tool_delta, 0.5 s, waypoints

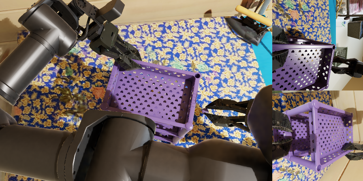R 230 755 215, -78 57 27, 32 -1 95, 18. L 16 727 356, 72 63 -30, -23 -20 -95, 11. Camera 1030, 1 94 35, 100 -1 0

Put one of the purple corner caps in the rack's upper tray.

R493517591496503507482 L500500500500500500489
